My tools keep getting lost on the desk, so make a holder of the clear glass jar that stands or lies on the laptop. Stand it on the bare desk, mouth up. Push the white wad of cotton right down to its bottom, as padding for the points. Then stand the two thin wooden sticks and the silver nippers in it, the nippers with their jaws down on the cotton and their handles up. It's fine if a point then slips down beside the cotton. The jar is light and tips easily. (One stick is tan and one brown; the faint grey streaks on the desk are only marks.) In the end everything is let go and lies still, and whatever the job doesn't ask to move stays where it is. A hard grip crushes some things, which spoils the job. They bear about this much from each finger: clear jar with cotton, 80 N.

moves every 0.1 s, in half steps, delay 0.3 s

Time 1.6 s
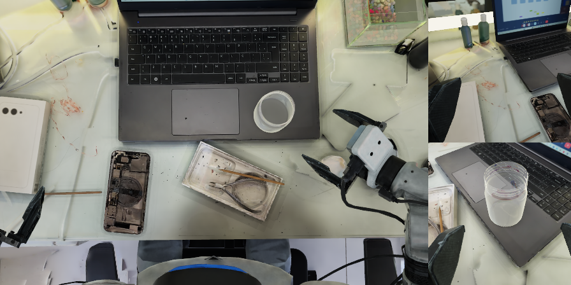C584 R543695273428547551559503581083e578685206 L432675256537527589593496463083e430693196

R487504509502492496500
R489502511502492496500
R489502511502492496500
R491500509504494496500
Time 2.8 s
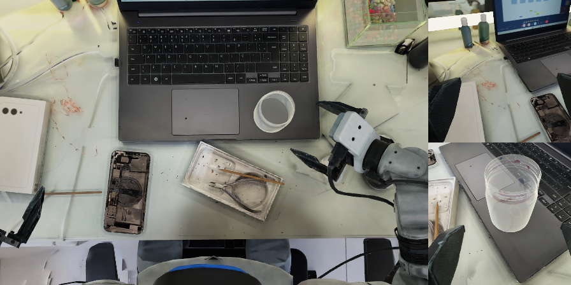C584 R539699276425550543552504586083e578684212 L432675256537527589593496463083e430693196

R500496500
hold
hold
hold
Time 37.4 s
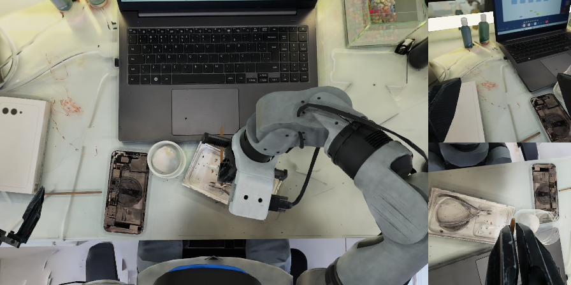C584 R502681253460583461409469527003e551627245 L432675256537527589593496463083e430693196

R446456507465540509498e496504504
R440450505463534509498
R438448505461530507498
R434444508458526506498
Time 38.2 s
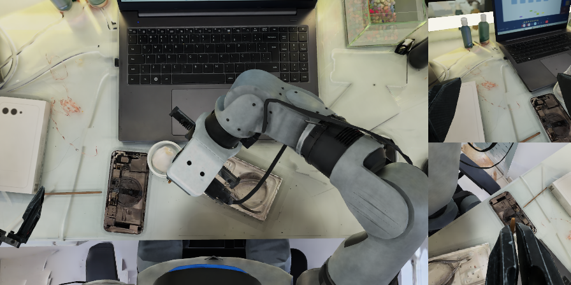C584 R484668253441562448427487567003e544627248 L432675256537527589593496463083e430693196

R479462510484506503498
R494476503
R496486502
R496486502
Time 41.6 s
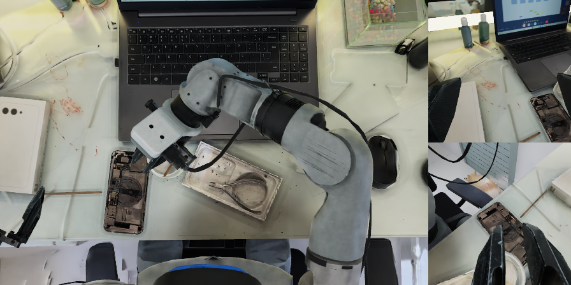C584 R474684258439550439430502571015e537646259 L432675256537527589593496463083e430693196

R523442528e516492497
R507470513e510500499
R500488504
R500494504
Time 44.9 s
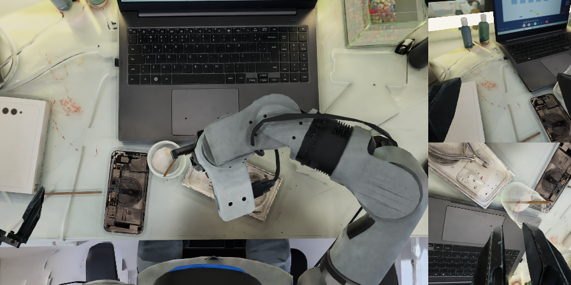C584 R498685260480598493410479463015e549633251 L432675256537527589593496463083e430693196

R531530489521458488500
R531534487519458486500
R533534487517456486500
R533534487513456489500e515532511
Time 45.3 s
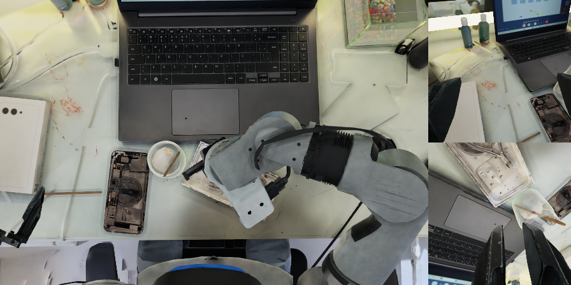C584 R503689259487599506422493438015e551634251 L432675256537527589593496463083e430693196

R535536489511454489500e517538513
R533536489509452489500
R533534491509450491500
R535538487503450494500
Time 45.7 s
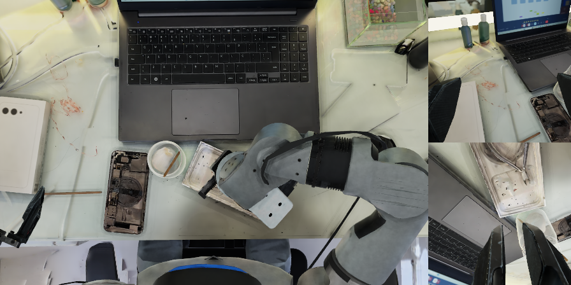C584 R509695257491599511440503420015e553638252 L432675256537527589593496463083e430693196

R535538487502450496500
R533536489498454496500
R527530492498460498500
R523526492496466498500
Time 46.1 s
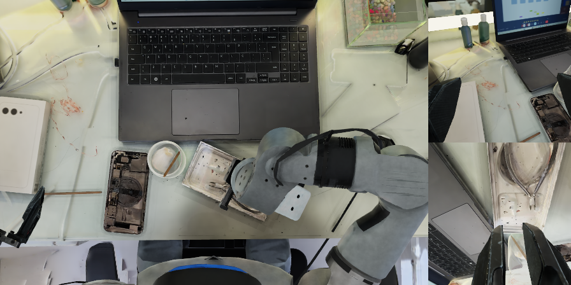C584 R513700255490599510461506408015e556644253 L432675256537527589593496463083e430693196

R516516495498478500500
R514514495498480500500
R511514493496482500500
R513516493496482500500
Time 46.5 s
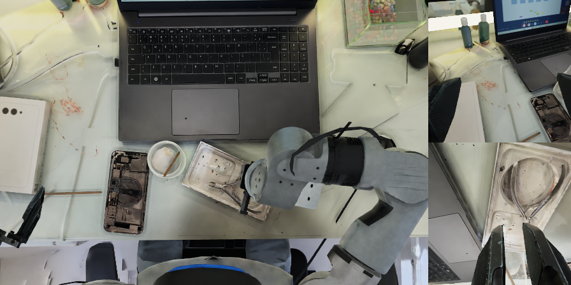C584 R517704255488599506478504402015e559652254 L432675256537527589593496463083e430693196

R511514493496482500500
R511514493496482500500e511504493
R512516495496482500500
R510514497498488500500
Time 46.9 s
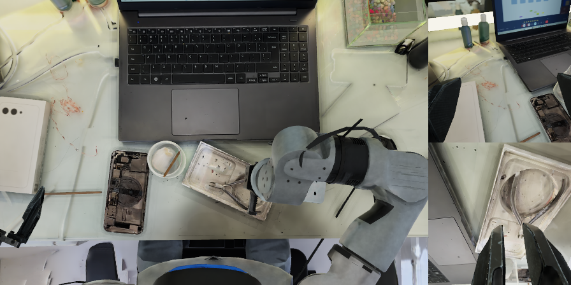C584 R518706254486599502486500401015e561656253 L432675256537527589593496463083e430693196

R506510497500494500500
R506506495
R506506495
R503506494
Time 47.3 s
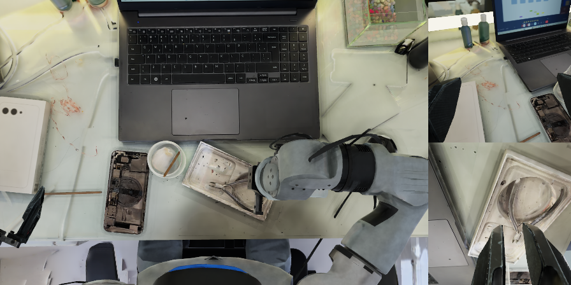C584 R519708254484599500493499400015e562657253 L432675256537527589593496463083e430693196

R503506494
R503504494
R504504496
R502502496
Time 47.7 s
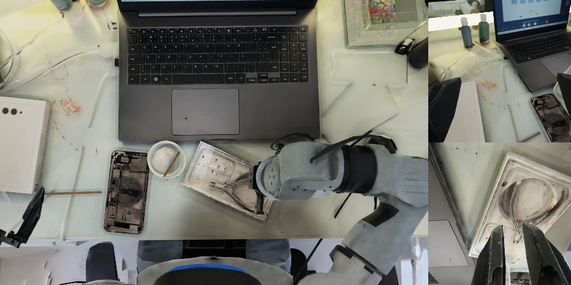C584 R520708254484599500494499400015e563657252 L432675256537527589593496463083e430693196

hold
hold
hold
hold
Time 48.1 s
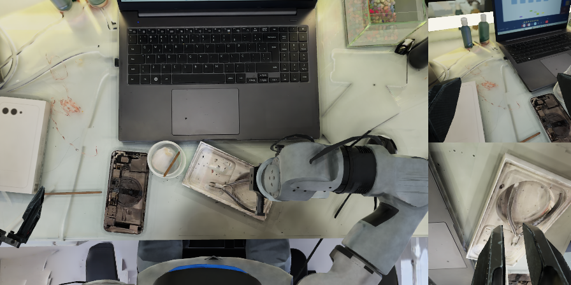C584 R520708253485599500494499400015e563657252 L432675256537527589593496463083e430693196

R498504500
R498510500
R498516500
R498518500
R498510502e502482498
R496510500e500474498
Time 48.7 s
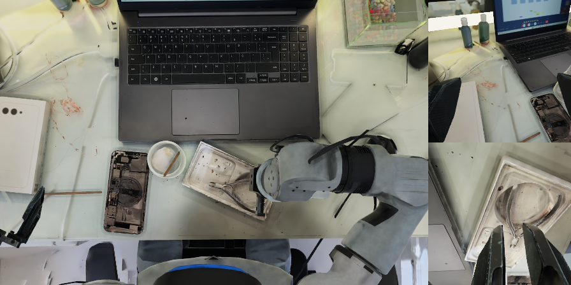C584 R520710253485599499494498400015e563657252 L432675256537527589593496463083e430693196

R498514500
R495520494
R498518498
R498512500e496486500
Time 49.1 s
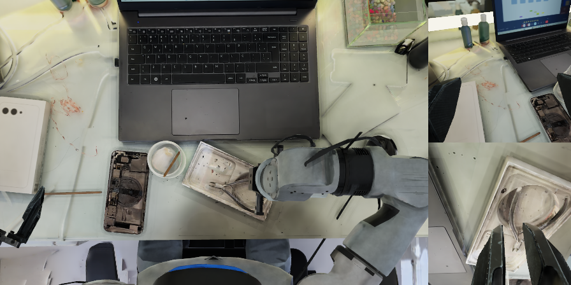C584 R520712253485599500494499400015e563656252 L432675256537527589593496463083e430693196

R498512502e496482500
R498512502
R498516496
R498516498
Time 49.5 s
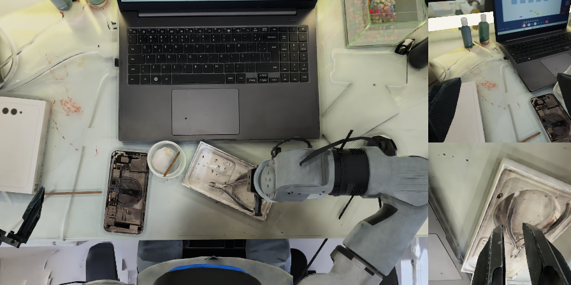C584 R520713253485599501494500400015e563656252 L432675256537527589593496463083e430693196

R498516500
R498516502e494496503
R498514502e494494503
R498514500
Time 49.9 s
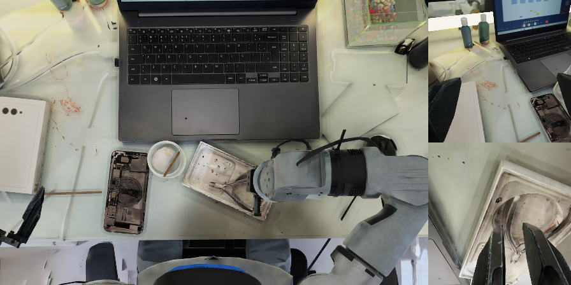C584 R520716252485599499494498400015e563655252 L432675256537527589593496463083e430693196

R500512498
R498506500
hold
hold
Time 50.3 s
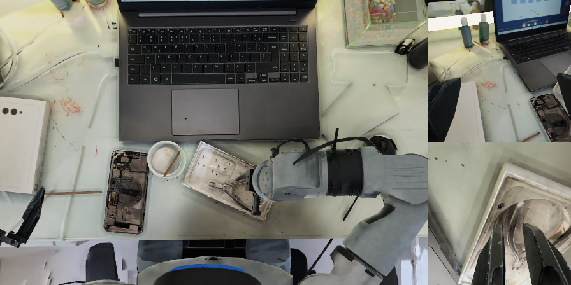C584 R520718253485599499494498400015e562655253 L432675256537527589593496463083e430693196

hold
R498502500502500500484
R500502500502500500484
R500500498500500498494
R502500498498500498494
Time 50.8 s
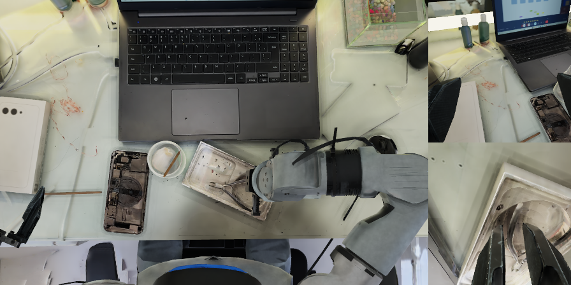C584 R519718253485599500494499400007e562655253 L432675256537527589593496463083e430693196

R502500496498500498494
hold
hold
hold
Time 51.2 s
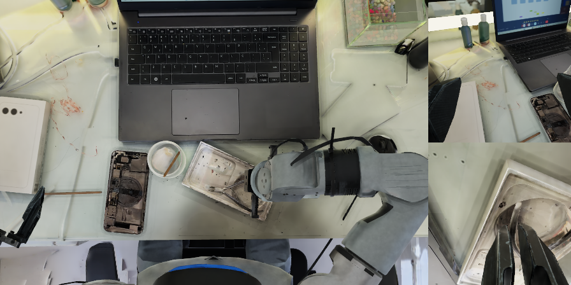C584 R519718253485599501495500400007e562655253 L432675256537527589593496463083e430693196

hold
R500496502 L502506500496504504500
R500490504 L506512497495510508500
R498480504 L510516497493514513500
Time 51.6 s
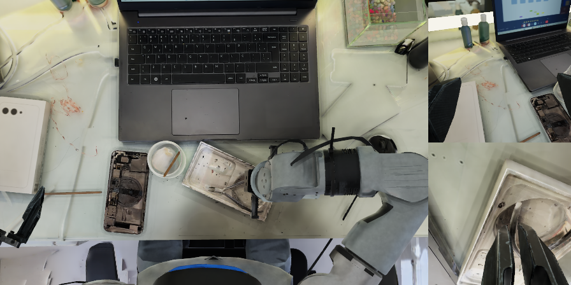C584 R519718253485599500494500400007e562655253 L432675256537527589593496463083e430693195

R496470504 L508516497493514515500
R494464505 L508518497491514515500e499478468
R494466503 L506516497491512513500e499474466
R492468501502506502494 L512512499493516511460
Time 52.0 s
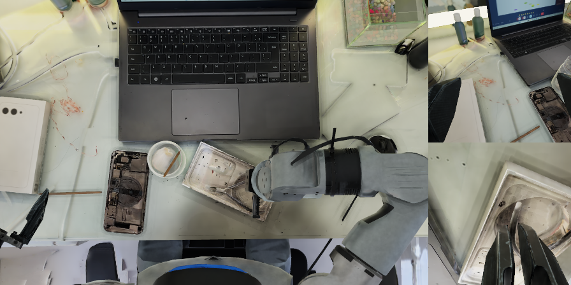C584 R519715253487599500495499400007e561652253 L433678255541534584590500456083e429691193

R490466503504510502494 L512510501497516512460
R490466501502512500494e490458495 L510514499495516512460
R490468501502514500494e487456493 L508518497493514515476e498476480
R492478501500512500494 L504512498493510511489e498474478
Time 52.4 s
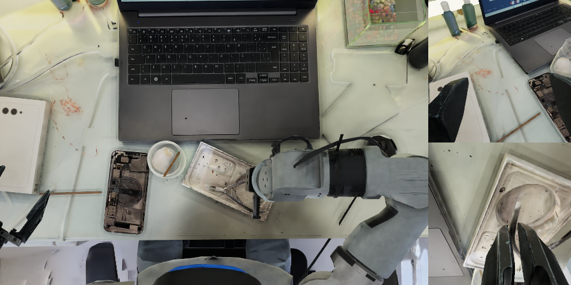C584 R519710253487599502493501400007e561648252 L435680255545540579586503449050e429688189

R490480497498514500494 L508510497495512510500
R488474501502516500494 L510508499497514510500
R484468501502518500494 L508514497495514512500
R486470499500518500494 L506516497493512515500
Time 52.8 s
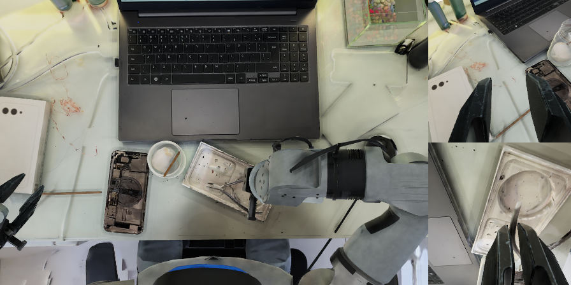C584 R518705253489599503486502401007e559641251 L436683255548548574582507443027e429684187

R488480501500514500494 L502512498495508510500e497474486
R486480501500518500494 L504512498493508511500e497470486
R482476502500522502494 L508510497495512510500
R478472504500528502494 L508510499497514512500
